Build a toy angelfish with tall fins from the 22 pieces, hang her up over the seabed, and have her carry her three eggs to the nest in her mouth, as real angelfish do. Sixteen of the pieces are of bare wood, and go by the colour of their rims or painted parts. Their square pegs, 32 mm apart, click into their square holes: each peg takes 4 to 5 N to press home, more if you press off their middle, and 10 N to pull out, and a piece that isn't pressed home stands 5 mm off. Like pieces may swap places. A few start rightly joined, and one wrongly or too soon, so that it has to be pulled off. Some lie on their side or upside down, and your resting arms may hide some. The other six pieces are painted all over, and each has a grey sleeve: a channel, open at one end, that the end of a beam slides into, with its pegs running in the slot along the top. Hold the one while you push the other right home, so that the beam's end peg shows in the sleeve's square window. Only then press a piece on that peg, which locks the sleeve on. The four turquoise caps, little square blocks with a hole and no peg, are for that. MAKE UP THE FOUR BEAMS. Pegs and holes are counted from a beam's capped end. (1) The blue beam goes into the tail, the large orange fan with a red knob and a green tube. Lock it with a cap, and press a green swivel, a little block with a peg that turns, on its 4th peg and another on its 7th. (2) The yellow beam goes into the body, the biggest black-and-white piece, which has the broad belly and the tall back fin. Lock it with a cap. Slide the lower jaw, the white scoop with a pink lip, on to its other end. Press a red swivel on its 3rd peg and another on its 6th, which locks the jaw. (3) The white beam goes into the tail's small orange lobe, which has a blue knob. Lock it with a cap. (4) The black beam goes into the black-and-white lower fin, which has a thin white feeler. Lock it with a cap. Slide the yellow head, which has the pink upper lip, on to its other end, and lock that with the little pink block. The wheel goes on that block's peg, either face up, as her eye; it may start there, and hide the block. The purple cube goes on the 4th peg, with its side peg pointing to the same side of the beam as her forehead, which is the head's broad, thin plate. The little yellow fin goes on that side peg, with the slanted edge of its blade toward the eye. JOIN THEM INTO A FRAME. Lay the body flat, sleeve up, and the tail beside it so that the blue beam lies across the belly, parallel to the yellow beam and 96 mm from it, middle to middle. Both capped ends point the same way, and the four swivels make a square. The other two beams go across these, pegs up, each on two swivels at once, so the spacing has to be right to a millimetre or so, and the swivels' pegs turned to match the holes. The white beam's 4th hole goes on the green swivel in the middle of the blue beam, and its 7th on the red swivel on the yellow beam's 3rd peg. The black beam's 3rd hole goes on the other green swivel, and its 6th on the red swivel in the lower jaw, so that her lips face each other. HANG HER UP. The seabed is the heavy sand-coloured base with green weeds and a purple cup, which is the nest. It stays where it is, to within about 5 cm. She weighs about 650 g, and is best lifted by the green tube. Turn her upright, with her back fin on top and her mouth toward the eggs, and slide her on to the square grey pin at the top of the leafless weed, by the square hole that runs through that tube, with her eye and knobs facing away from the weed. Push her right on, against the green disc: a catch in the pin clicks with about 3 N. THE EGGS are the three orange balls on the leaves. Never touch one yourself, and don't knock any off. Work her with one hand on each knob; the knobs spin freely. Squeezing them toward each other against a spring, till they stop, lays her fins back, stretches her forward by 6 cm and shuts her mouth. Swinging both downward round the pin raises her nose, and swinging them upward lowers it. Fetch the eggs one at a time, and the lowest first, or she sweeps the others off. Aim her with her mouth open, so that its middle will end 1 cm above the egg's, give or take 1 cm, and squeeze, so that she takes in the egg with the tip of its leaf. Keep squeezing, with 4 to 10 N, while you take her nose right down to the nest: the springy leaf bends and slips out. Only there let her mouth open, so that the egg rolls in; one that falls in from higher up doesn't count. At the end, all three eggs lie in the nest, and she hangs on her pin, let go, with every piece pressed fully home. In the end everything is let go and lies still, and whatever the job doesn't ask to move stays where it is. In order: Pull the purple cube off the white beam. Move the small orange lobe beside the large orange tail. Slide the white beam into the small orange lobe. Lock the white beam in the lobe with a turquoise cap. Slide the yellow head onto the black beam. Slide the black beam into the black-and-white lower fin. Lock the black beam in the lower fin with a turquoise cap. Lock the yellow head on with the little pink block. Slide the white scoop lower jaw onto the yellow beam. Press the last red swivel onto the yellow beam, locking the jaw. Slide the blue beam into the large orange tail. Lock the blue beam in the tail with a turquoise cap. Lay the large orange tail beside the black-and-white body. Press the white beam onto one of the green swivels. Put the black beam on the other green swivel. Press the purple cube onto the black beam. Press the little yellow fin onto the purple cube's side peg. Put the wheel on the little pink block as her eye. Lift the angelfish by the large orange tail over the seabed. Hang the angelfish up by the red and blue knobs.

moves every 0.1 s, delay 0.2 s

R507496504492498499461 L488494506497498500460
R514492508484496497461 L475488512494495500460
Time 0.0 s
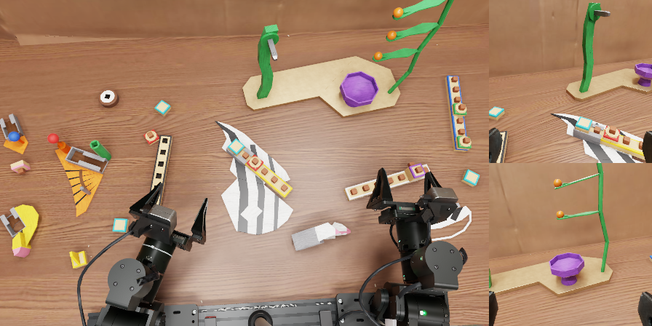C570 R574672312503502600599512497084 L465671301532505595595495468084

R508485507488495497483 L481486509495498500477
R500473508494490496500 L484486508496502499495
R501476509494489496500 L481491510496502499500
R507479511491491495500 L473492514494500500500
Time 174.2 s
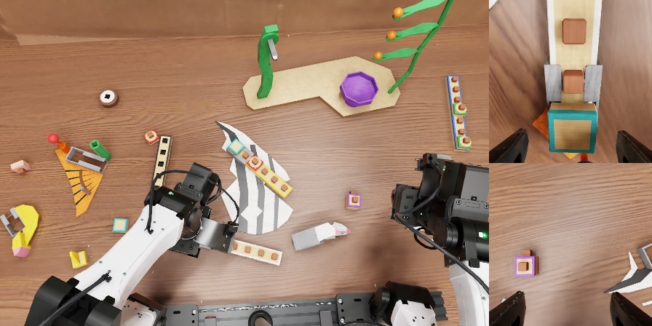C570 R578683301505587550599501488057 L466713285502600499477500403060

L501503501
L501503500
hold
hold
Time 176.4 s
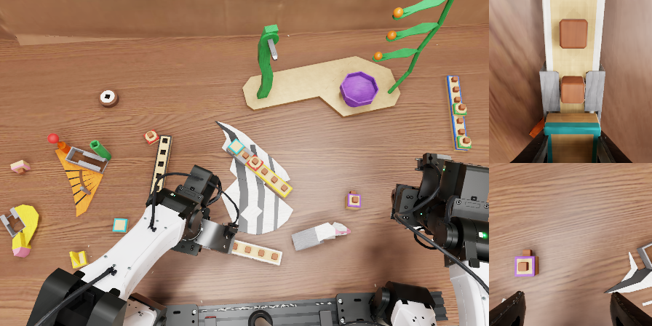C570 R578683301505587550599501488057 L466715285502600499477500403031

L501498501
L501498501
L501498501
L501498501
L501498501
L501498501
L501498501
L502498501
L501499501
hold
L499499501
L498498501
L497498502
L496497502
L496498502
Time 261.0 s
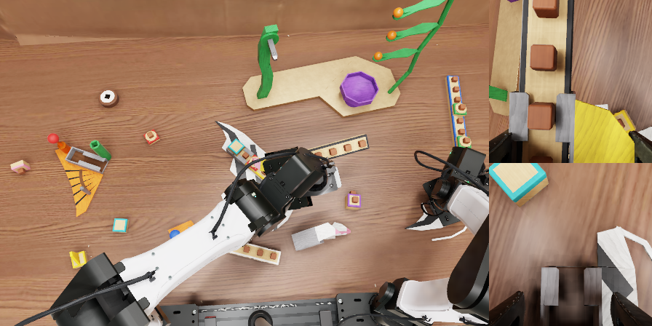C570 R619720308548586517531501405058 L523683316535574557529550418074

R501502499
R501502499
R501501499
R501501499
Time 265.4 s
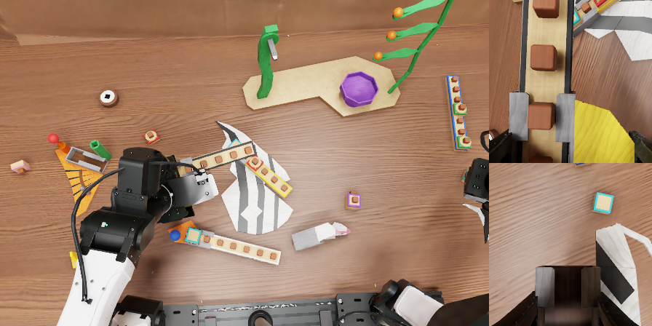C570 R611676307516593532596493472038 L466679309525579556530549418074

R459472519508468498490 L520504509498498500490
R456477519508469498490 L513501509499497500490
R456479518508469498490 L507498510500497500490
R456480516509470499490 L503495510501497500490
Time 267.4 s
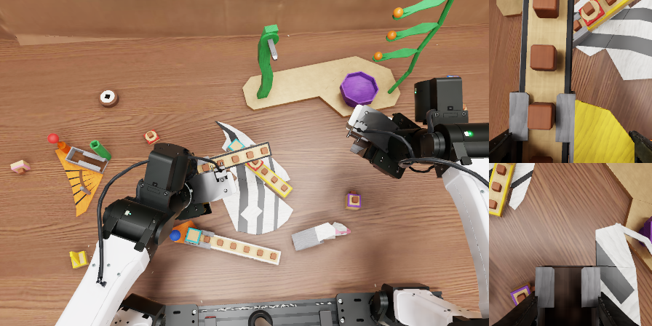C570 R553671325467587536541478589038 L472681311525580554529547417074

R453482513512471504490 L503497505
R452482513512471504490 L502497504
R452482512513471504490 L501498503
R451483512513470505490 L500499502
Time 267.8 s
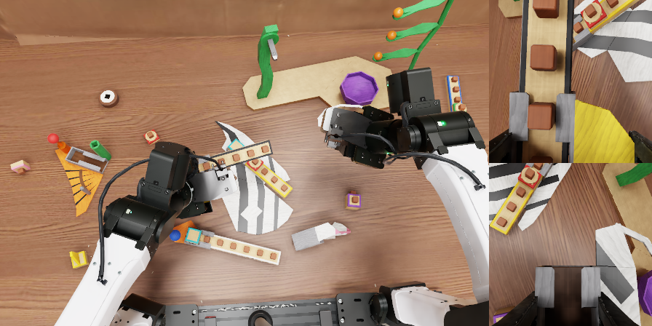C570 R541671329458585533516471594038 L473681311525580554530547417074

R452484511513470505490
R456490509514471505490
R460496507514471506490
R471494502510478505490
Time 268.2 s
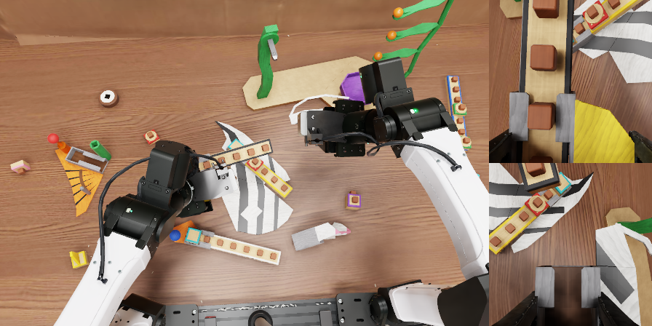C570 R529672333449581529491462592038 L473681312525580555530547417074

R480501497506483505490
R485504496505486505490
R487509494503489505490
R490512492500492504490
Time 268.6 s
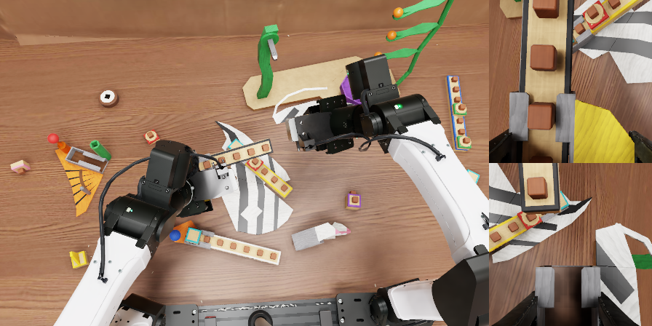C570 R524674336443577527476452585038 L473681312525580555530547417074

R491510493499495504490
R491505494499496504490
R491504494499496504490
R492504494499496504490
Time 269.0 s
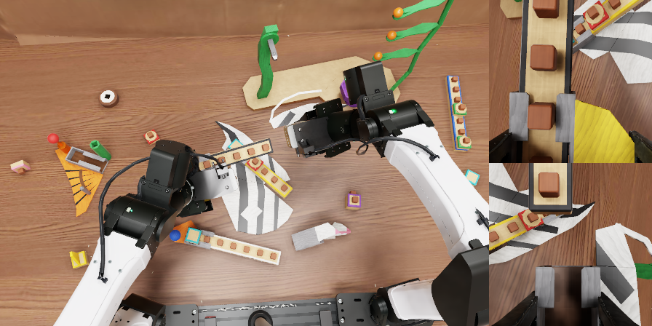C570 R524678335442577526474452584038 L473681312525580555530547417074

R492506494498496504490
R492507494498497504490
R491505495499497504490
R492502494499497504490
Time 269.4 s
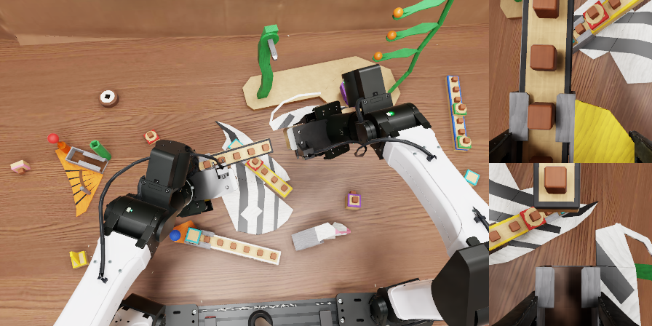C570 R524680335442577526474452584038 L473681312525580555530547417074

R492499494498497504490
R492498494498497504490
R492498495499497504490
R492498495499497504490
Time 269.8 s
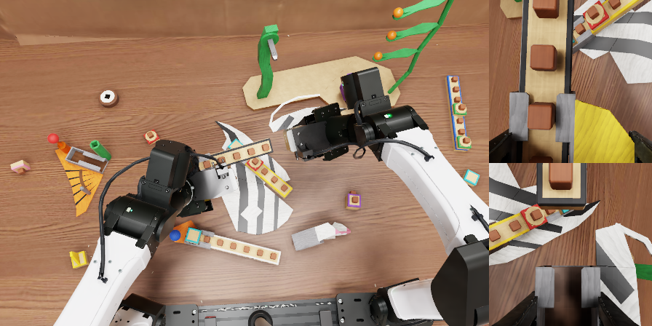C570 R524681335442577526474452583038 L473681312525580555530547417074

R492498495499497504490
R492498495498497504490
R492497495498497504490
R493498495499497503490
R493497496499497503490
R493497496499498503490
R493497496499498503490
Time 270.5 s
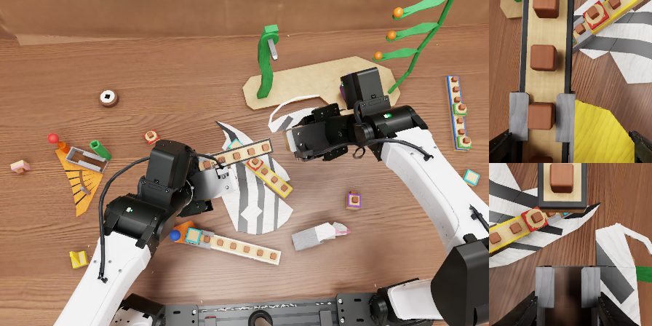C570 R523681335441577525474452584038 L473681312525580555530547417074

R494497496499498503490
R494498496499498503490
R494497496499498502490
R494498496499498502490
R494497496499498502490
R494498496499498502490
R494497496499498502490
R494497496499498502490
R494498496499498502490
R494497496499498502490
R494498496499498502490
R494497496499498502490
R494498496499498502490
R494497496499498502490
R494497496499498502490
R494498496499498502490
R494497496499498502490
R494498496499498502490
R494497496499498502490
R494497496499498502490
R494497496499498502490
R494498496499498502490 L506501503500501498490
R494497496499498502490 L510502505
R494497496499498502490 L512503505500501497490
R494498496499498502490 L510502502500501497490
R494498496499498502490 L508502501499500497490
R494498496499498502490 L509503500499501497490
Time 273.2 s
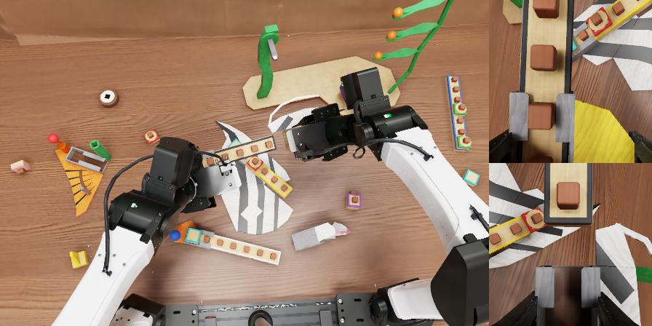C570 R523681335441577525474452584038 L475681315526579556529549418074

R494498496499498502490 L510504501499501497490
R494498496499498502490 L511503501499501496490
R496498497 L511505501498501496490
R498498498 L508504499498500497490
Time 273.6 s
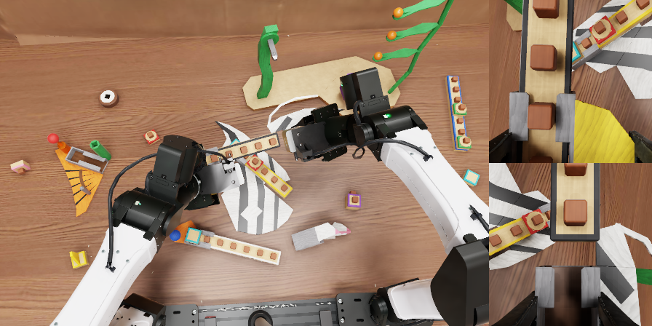C570 R523681334440576525473452583038 L477681316528578557529549418074

R499499499 L505503498498500498490
R499499499 L504502497
L503502498
L503502498
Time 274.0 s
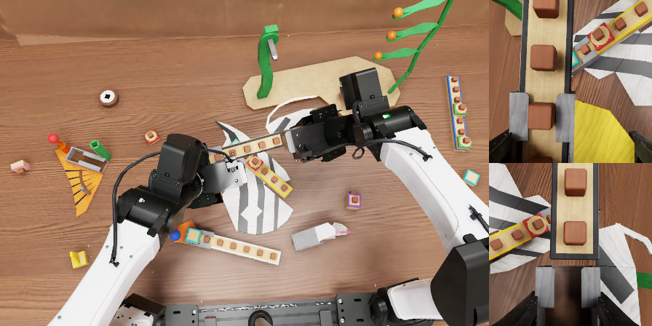C570 R522681334439576524473452584038 L479682316530577556529548418074

L503502498
L503501498
L503501498
L503501498
L503501498
L503501498
L502501498
L501501499
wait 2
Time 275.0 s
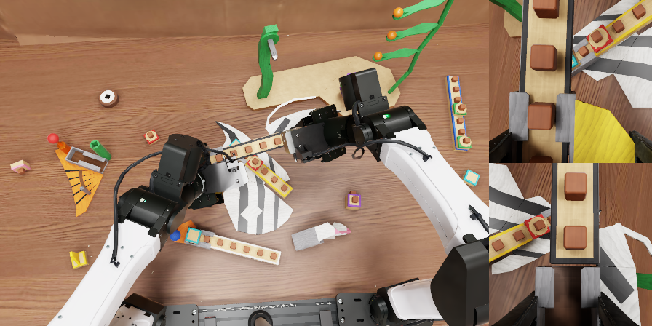C570 R522681333439576523473452584038 L479682316530577556530548417074

L503501498
L506501497
L505501497
L503501498
R499498500 L503501498
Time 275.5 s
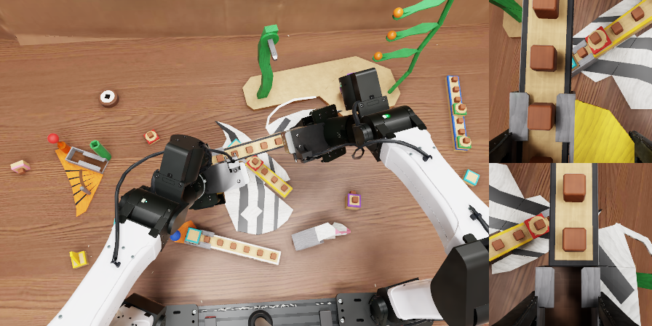C570 R522681334440576524473453584038 L480682316530578556531547417074

R499498500 L503501498
R499498500 L503501498
R499498500 L502501498
R499498500 L502501498
R499498500 L502501498
R499498500 L502501498
R499498500 L502501498
R499498500 L502501498
R499498500 L502501498
R499498500 L502501498
R499498500 L502501498
R498498500 L502501499
R498498500
R498498500
R498498500
R498498500
R498499500
hold
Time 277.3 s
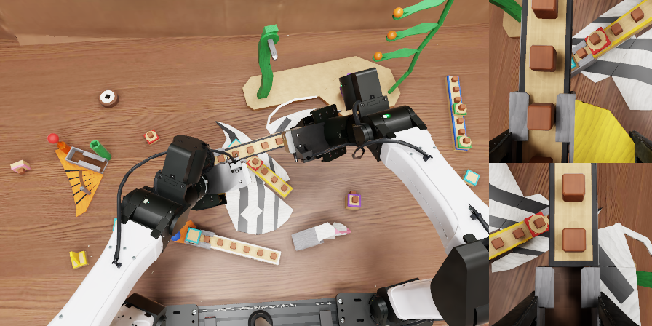C570 R523681334440576524473452584038 L481682316529578556531548418074

hold
L502501498
L503501498
L503501498
L503501498
L502501498
L502501498
L502501498
L502501498
L502501498
L502501499
L502500499
L502500499
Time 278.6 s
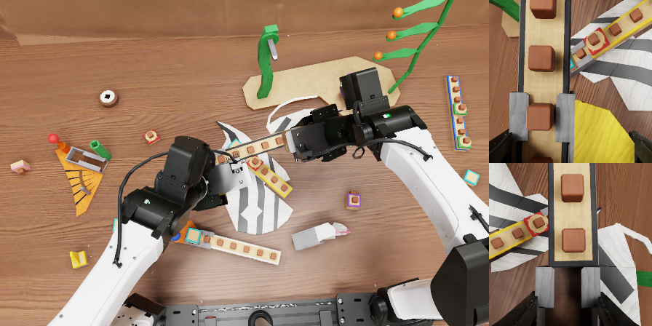C570 R523681334440576524473452584038 L481682315529578556531547418074

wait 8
L500500499500502500490
L499500499500503500490
L498500498500504500490
L497500498500504500490
L497500498500504500490
L498500498500503500490
L498500498500503500490
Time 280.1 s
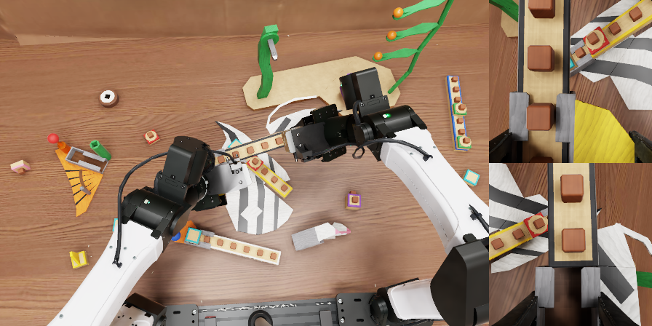C570 R522681334439576524473453584038 L480682315530578555530547417074

L498500498
L499500498500503500490
L499500498
L499500498
L499500498
L499500498
L499500497
L500500497
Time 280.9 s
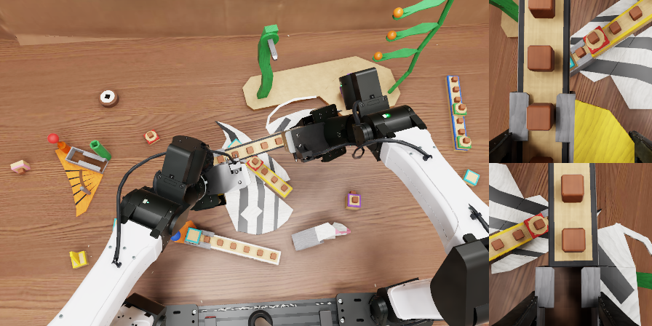C570 R522681334439576523473453584038 L480682316530578555529548417074

L501500498
R508501504501502498490 L497500499
R510502505501503498490 L496501499
R509502505501503498490 L496501499
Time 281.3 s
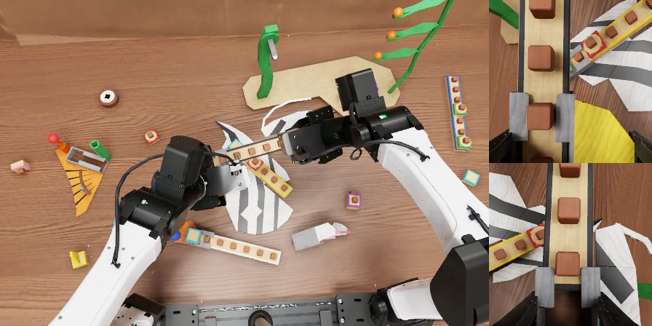C570 R520680332437575521472453583038 L481682315532577555527548416074

R509502505501503498490 L498501499
R509502505501503498490 L499501500
R509502505501503498490 L501501500
R509502505501503498490 L502501500
R509502505501503498490 L503501501
R508502504501502497490 L504501501
R506502503501502497490 L505501501
R506502503501502497490 L505501502
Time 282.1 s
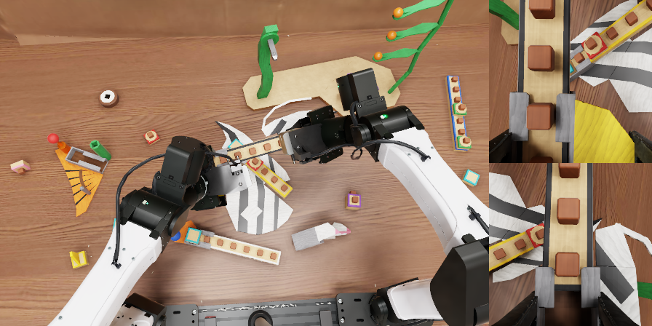C570 R520680332437575521472453584038 L481682315532577555527548417074

R506502503501502498490 L504501502
R506502503501502498490 L503500501
R505502503501502498490 L502500501
R505502503501502498490
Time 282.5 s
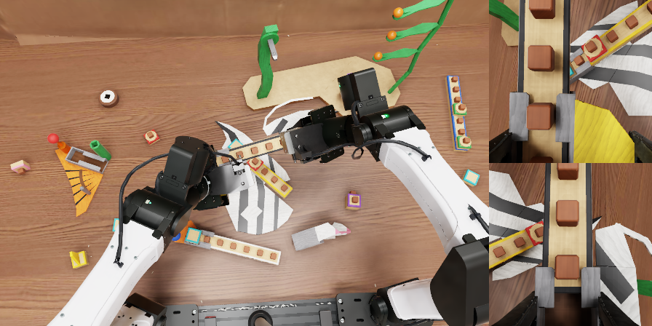C570 R521680333437575522473453584038 L482682316532577555528548417074

R505502503501502498490
R505502503501502498490
R505502503501502498490
R504502502
R504502501
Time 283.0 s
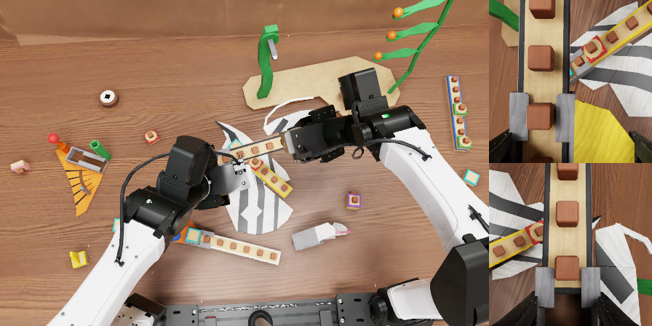C570 R521680333437575522473452584038 L483682316532577555528548417074

R503502501
R503502500
R503502500
R503502501
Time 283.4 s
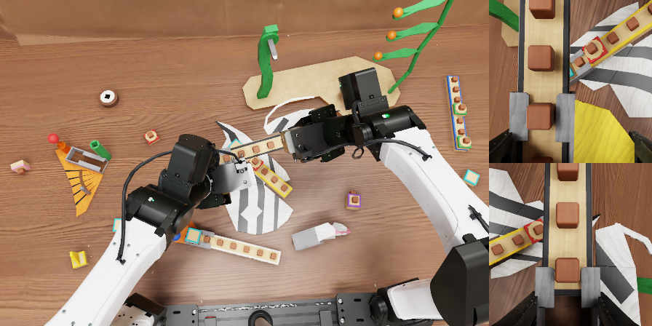C570 R521680333437575523473452584038 L483682316532577555528548417074

R503502500
R503502500
R503502501
R503502501
R503501501
R503501501501501498490 L501501500
R503501500501502497490 L503501501
R503501500501502496490 L504501501
R503501500501502496490 L505500502
R502500499501502497490 L504500501
L503500501
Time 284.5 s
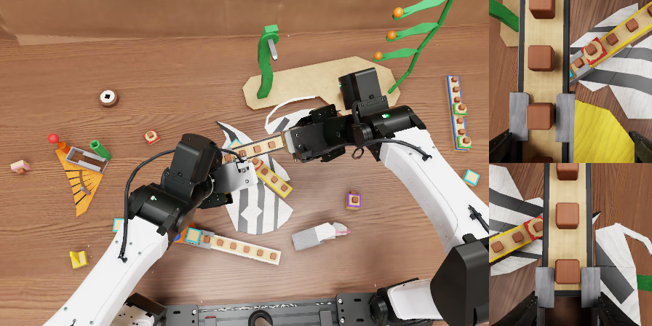C570 R522681334439576524473452584038 L484682316531578555528547417074

R500499498
R499499498
R499499498
R499498498
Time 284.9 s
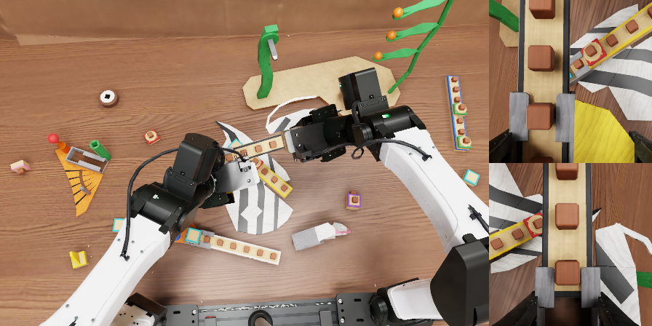C570 R522681334440576524473453584038 L484682316531578554528547416074

R499498498
R500498498
R499497498
R499498498
R499497498
R499497498
R499497498
R495496496500498501490 L506496502502502498490
R491495494500497502490 L512494504503504496490
R494496495 L516495505502503496490
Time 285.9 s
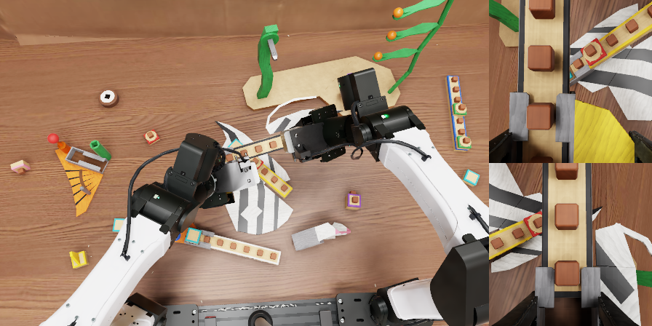C570 R522681334441577524473453584038 L485682317531578555528548417074

R498497497500499500490 L517496504501502497490
R500498498 L517496503
R500497498 L516496503
R500497499 L513496503500500499490
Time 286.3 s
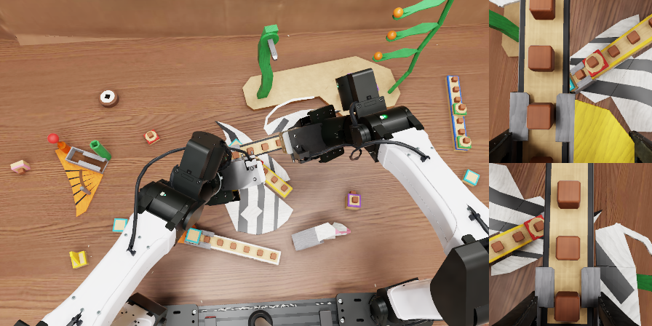C570 R521681333440576523473453584038 L489682318533577555527549417074

R499497499 L512496503
R499497499 L511496503
R498496498 L512496503500500499490
R496496497 L512495502
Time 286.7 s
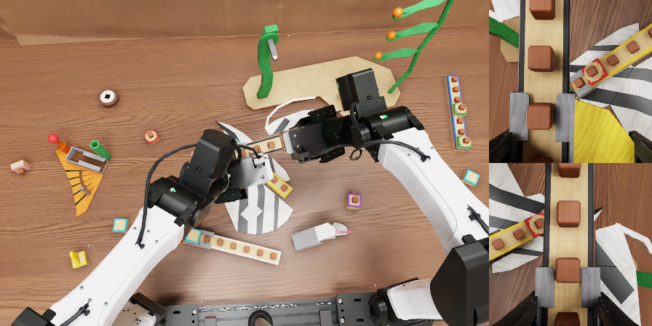C570 R522681334441577524473453584038 L492683319532577555527548417074

R495495497 L511494501
R494495496500498502490 L509493500500500497490
R494495496500498503490 L509493500500500497490
R494495496500498503490 L509493500500501497490
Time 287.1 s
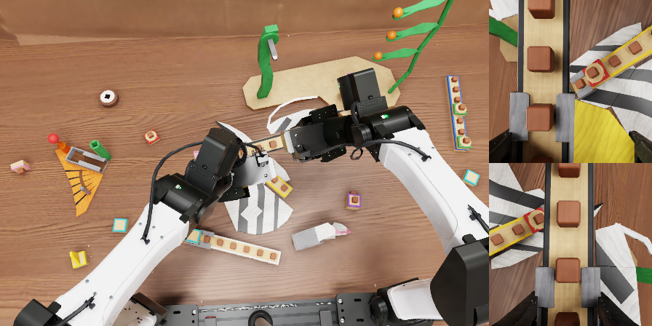C570 R523682334442578525473453584038 L492683320531578555527549417074

R494495495500498503490 L509493500500501497490
R493495495500498503490 L509493500500501497490
R493495495500498502490 L509493500500501497490
R493495495500498502490 L509494499500501497490
R494495495500498502490 L507494499500501497490
R494495495500498502490 L506494499500500497490
R494496495500498502490 L506494499500501497490
R494495495500498502490 L506494499500501497490
R494496495500498502490 L506494499500501497490
R494495495500498502490 L506494499500501497490
R494495495500498502490 L506494499500501497490
R494496495500498502490 L506494499500501497490
R494496495500498502490 L506494499500501497490
R494496495500498502490 L506495499500501497490
R494496495500498502490 L506495499
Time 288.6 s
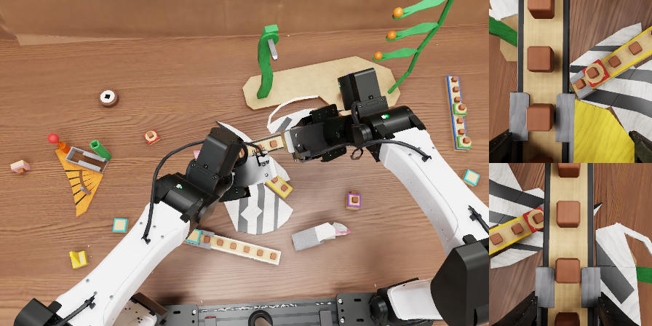C570 R523681334442578525473453584038 L492683320530578555527548417074

R494496495500498502490 L506495499
R494496495500498502490 L506495499
R494496495499498502490 L506495499
R494497495499498502490 L505495499
R494496495500498502490 L505496499
R494496495500498502490 L506496499
R494497495499498502490 L506496499
R494497495500498502490 L505496499
R494497495500497502490 L505495499
R495497496500498502490 L505496500501501498490
R496498497500498501490 L506497501501500499490
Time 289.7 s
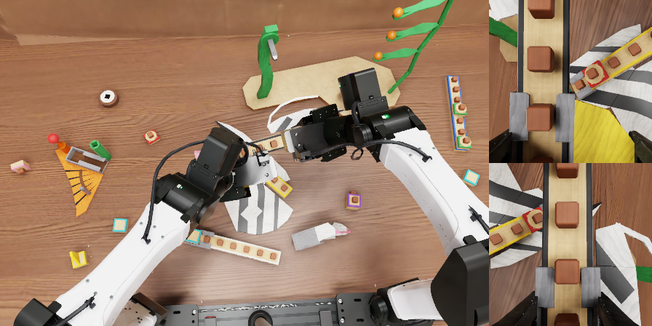C570 R523681334442577526474453584038 L493683320530578555528548417074

R496498497 L506498501
R496498497 L506499502
R496498497 L506499502
R496498497 L506499501
R495497496 L505499501
R495497496 L505499501
R495497496 L505499501
R494497496 L505498501
R494497496 L505498501
R494497496 L505498501
R494497496 L505498501
R494497496 L505498501
R494497496 L505498501
R494497496 L505498501
R494497496 L505498501
